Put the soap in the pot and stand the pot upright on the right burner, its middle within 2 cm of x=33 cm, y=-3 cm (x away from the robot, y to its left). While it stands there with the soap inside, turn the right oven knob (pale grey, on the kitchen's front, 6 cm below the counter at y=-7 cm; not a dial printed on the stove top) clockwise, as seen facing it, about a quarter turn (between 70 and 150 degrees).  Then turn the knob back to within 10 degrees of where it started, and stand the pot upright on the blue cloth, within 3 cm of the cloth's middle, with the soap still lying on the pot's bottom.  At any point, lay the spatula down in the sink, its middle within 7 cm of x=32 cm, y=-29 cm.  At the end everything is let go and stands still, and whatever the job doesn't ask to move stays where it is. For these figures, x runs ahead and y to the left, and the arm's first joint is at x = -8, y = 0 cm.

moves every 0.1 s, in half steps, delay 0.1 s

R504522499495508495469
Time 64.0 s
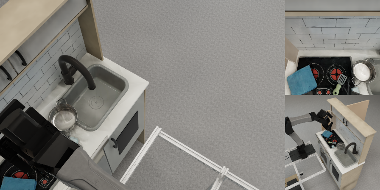C562 R422691313440569540555500584074

R508544501490516491469
R514586502481530483484
R520626501473542474506
R528666497464550466500
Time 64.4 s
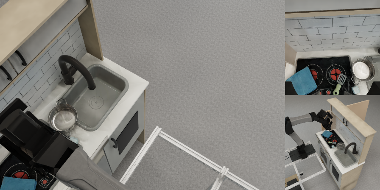C562 R423693314443570542561502579044

R534680496461556462500
R534658496466552467500
R532638497473548470500
R528610495478540477500
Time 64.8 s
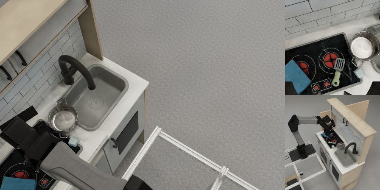C562 R425716314465585539578503562044

R528594495482534479500
R525568492487522484500
R523550492492514487500
R523540492494508489500
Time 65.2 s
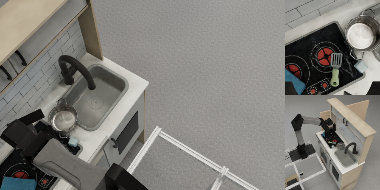C562 R426724314475589538586502551044

R523538490494506489500
R523540490494504487500
R523540490494504487500
R519532491494504489500
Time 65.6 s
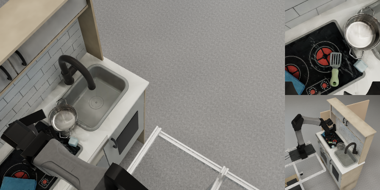C562 R427726314477590537587501550044

R513520494497502494500
R506508497
hold
hold
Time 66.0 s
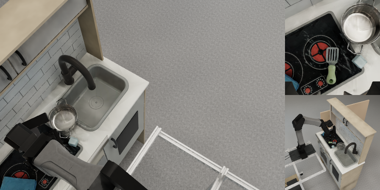C562 R429729313481591536587499548044

R498496502
R498496502
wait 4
R492518512500506500500
R486540523500512500500
R486556527498512498500
R496562525497510494500
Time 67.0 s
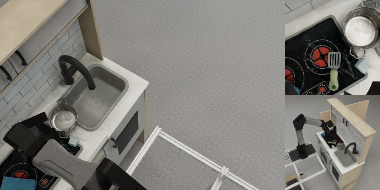C562 R426732315480591537588500547044

R501554520497506496500
R504550513497504494500
R507534507497502494500
R508522501
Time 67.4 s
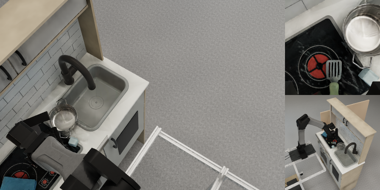C562 R425740319481591538590500544044

R508512501
R508510501
R508512501
R508510501
R508510499
R506508499
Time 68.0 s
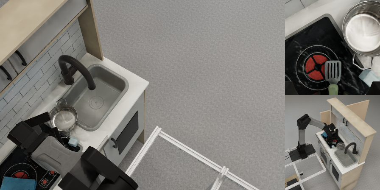C562 R425741319482591537590500544044

R504504499
hold
hold
hold
R500500500500500500460
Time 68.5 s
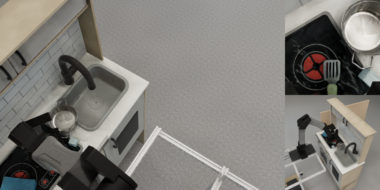C562 R426742319483591537590499543044

R500500500500500500460
R500500500500500500471
R500500500500500500484
R500500500500500500484
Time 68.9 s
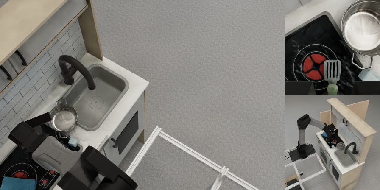C562 R426742319483591537590499543017

R500500500500500500484
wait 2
R491466506503498508490
R482432513506496513490
R494406515507492515490
R499380520508490521490
R529376528509486527490
R559388526507482527490
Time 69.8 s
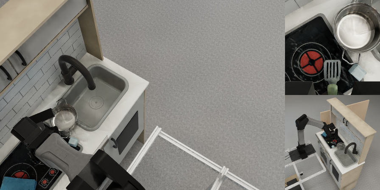C562 R430734320482591537590500544017

R596410528504476522490
R621438522499470516490
R613462544496468513490
R596472565498466514490
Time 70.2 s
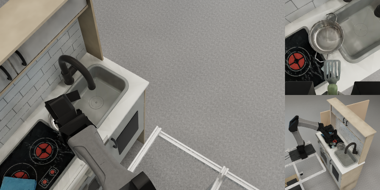C562 R449722328474589538589507545017

R572484591499464516490
R554488617501464516490
R543488633505464517490
R543484635507466519490
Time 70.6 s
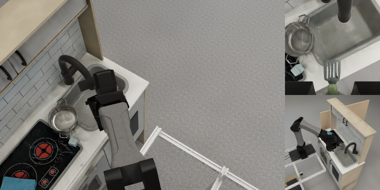C562 R466724343468590530585513550017

R534486640512470520490
R525490648514472520490
R492508645511476516490
R468524643511478514490
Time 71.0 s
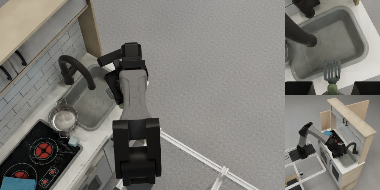C562 R475727366460588526579519558017

R441540628508482513490
R426550612506486513490
R417560575504488511490
R412566545504490511490
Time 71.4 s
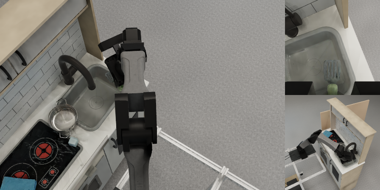C562 R471738387455586525575521563017

R424560517504492511490
R437554501502496512490
R451548484497496509490
R459550474493498507490
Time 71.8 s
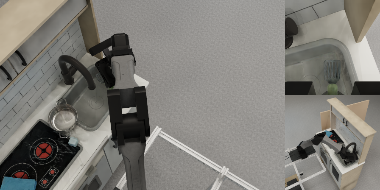C562 R461750391452583527572520567017

R461544476493498507490
R464538478493498507490
R469522483493498507490
R474512488495498507490
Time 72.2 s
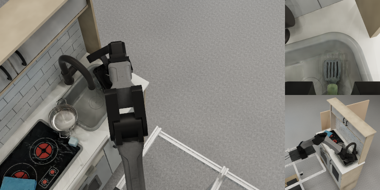C562 R459756389451583526571521567017

R476504492497498507490
R479502493497498507490
R478502492497496505490
R478500492497496507490
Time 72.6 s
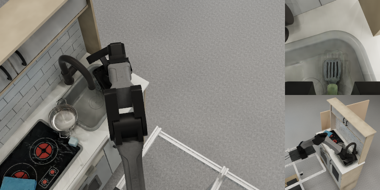C562 R458757389451583526571522567017

R481500493497498505490
R487500496
R496502499
hold
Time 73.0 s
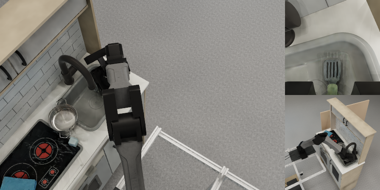C562 R456757388449582524570524567017

hold
R501496504
R501496504
R503496504
R501496504
R501496504
R501496504
R503496504
R501496504502500500516
R501496504502500500516
R501496504502500500515
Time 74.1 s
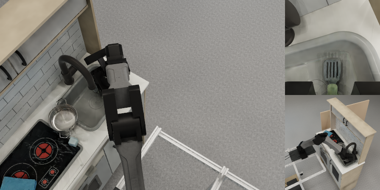C562 R455758387449583523570525567026

R501496504
R501496504
R501496504
R500496502
R503460520508500501500
R508424537514500502500
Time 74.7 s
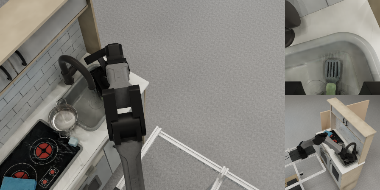C562 R455757387449583523570525567032

R518400544514502502500
R526388544515504504500
R544378523515512504500
R556366505515520506500
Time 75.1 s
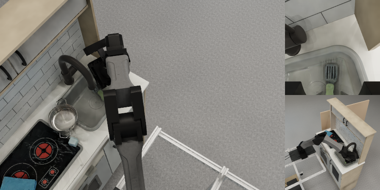C562 R457748392449582526571524566032

R553364453518540511500
R544374403521558515500
R509406363515560516500
R480436347507558515500
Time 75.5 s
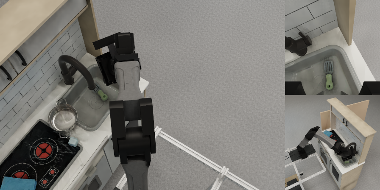C562 R464729385451574546581520555032

R448474351502552514500
R423496355500546512500
R422512377497536509500
R434518398495528505500
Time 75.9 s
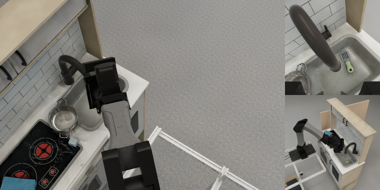C562 R453723362456568559589523540032

R458528430494524501500
R473536448493520497500
R495526470497516496500
R505516483500512498500
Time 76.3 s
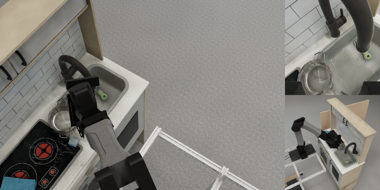C562 R442727351460570559591525533032

R514510489500510498500
R514510489500506498500
R514510487
R512510488
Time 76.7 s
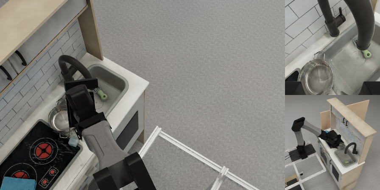C562 R442728350462570560592524530032

R509504490
R504494497
R502492500
R500494500
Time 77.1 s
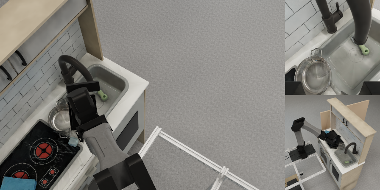C562 R443729349463571560593524529032

hold
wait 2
R491506520
R484510539
R475522555
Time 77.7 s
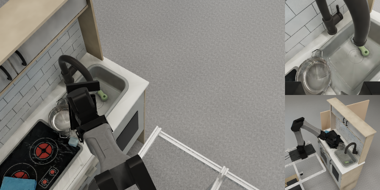C562 R443729350463570561593524529032

R466530563
R470532550
R475536535
R479536522
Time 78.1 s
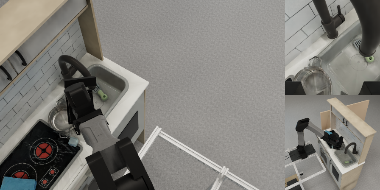C562 R440734356463570561593524529032

R483538517
R488530512
R493524505
R492518503
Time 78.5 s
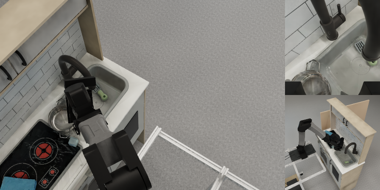C562 R438737358463569562593524529032

R493516505
R492516503
R492516503
R493510505
R493500507
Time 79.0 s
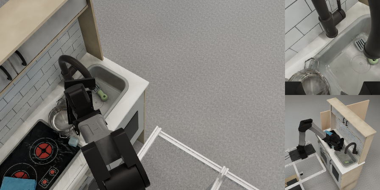C562 R438739358463571561593524529032

R495492509
R495492509
R499496504
hold
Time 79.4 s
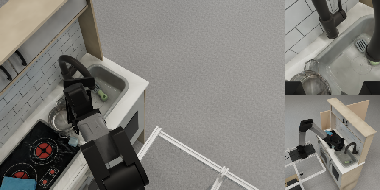C562 R438739359463570561593524529032

hold
hold
R500502500500500500468
R500502500500500500468
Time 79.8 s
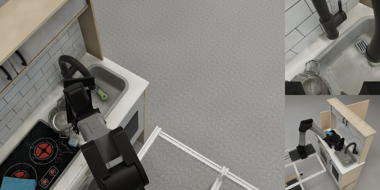C562 R437739359463570561593524529024

R500502500500500500483
hold
hold
hold
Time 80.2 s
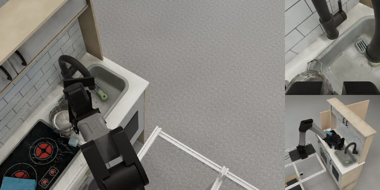C562 R437739359463570561593524529004

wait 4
R495466509505500503496
R491430518511500506496
R491408516511496506496
R490388512511492506496
R466402477511474506496
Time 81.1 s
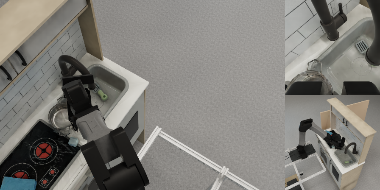C562 R437736359464572560593523528004

R440424445514458508496
R421460408507440505496
R416488385502430502496
R430512384498434500496
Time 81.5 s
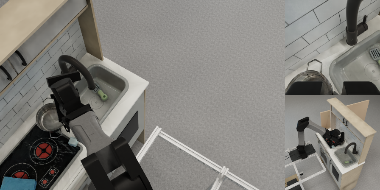C562 R428727353452568555586523546004

R443524394496442499496
R465534427496458501496
R482548452498470500496
R499558468496482499496
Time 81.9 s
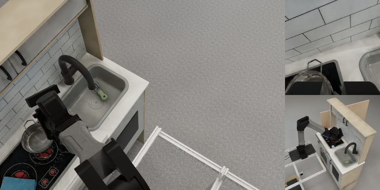C562 R418731340439569540571523567004

R509562470493488495496
R510542476493492497496
R507520481496494499496
R505508483496494501496
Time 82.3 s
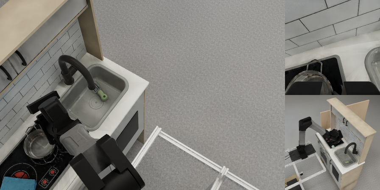C562 R418738339439570537569523569004

R505508483496494501496
R505508483496494501496
R505508483498494500496
R504506485
R503500491
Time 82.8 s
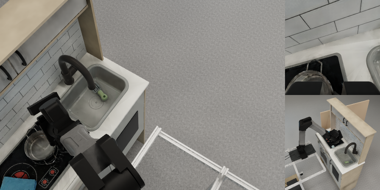C562 R418739337438570536568524570004

R503498495
R504498497
R504498497
R504498497
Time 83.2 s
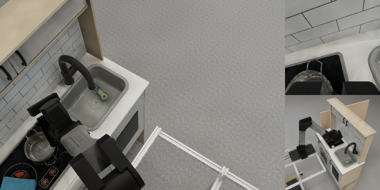C562 R418739337438570535566524571004

hold
hold
hold
hold
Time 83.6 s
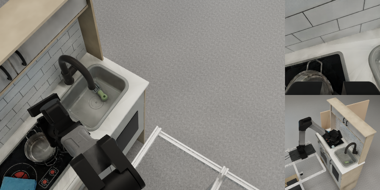C562 R418739336437570534566524571004

hold
R500498500500500500530
R500498500500500500530
R500498500500500500524
R498496502
R499496504
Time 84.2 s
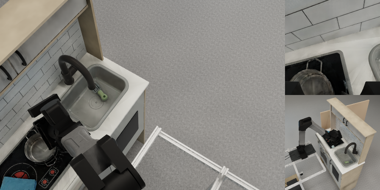C562 R419740336438571534566524571034

R498496502
R496496503
R496496503
R499496504
R498496502
R492460512505500505500
R487426518510500509500
R487404520512500510500
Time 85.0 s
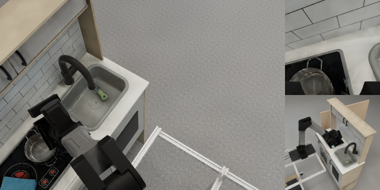C562 R419739335438571533566524571033

R486392525514498510500
R515408514514486498500
R540428507514476489500
R571468500519460479500
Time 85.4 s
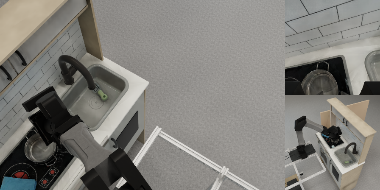C562 R421725335438571533564522573033

R587496497524448474500
R584516494522444472500
R579526489520446472500
R563538487512454476500
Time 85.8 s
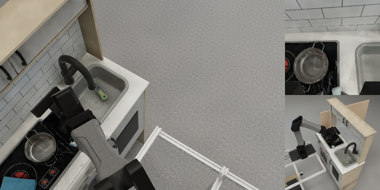C562 R435724333442578525549509587033

R551542487507462481500
R530532495504474489500
R516524497501484494500
R508518497499492496500
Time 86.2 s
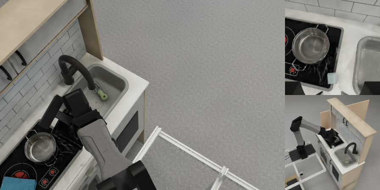C562 R443727331446582519534501594033

R508518497
R507518495
R507518495495500497500
R506516497
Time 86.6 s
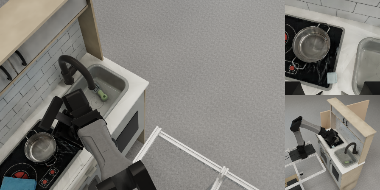C562 R443728331446582518531499595033

R504512497
R502512500
R502510498
R502506498
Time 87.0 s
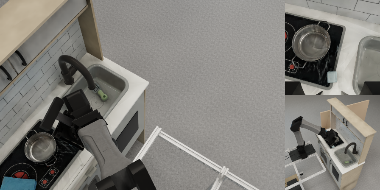C562 R443729331447583517531500595033

hold
hold
hold
R489532504496496499516
R479562508493492497516
